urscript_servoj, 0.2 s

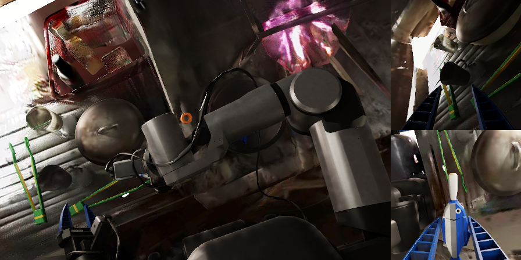R joints -88 -29 78 -104 103 -71 104, 288 81 122, 4 24 -97, 99 -14 0, 46. L joints 47 16 -3 -124 -20 7 108, 265 326 52, 89 11 -44, -27 -65 -71, 50. Camera 183 9 1001, 19 -7 -98, -32 -95 0
servoj([-1.5321, -0.5060, 1.3585, -1.8109, 1.8060, -1.2358, 1.8076]) # right
rq_move(141) # right
servoj([0.8241, 0.2768, -0.0525, -2.1671, -0.3462, 0.1270, 1.8914]) # left
rq_move(129) # left

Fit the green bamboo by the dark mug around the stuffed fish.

rq_move(252) # right
servoj([0.7510, 0.4208, -0.0215, -2.2549, -0.1439, 0.4747, 1.7694]) # left
rq_move(128) # left
